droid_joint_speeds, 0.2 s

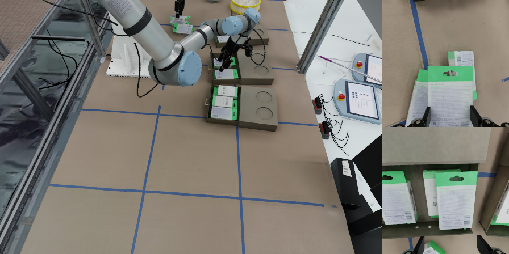R joints 42 -35 68 -105 133 44, 504 -107 89, -38 -4 -93, 5 -100 2, 87. L joints -25 -76 -110 -149 -116 -67, 234 389 73, -7 -35 -93, -20 -91 36, 65. Camera 410 -1151 985, -3 57 -82, 100 6 0

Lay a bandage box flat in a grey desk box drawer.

[-0.42, -0.21, 0.67, -0.02, -0.46, 0.92, 0.00, -0.37, -0.64, 0.04, 1.00, -0.19, 0.03, 0.26]
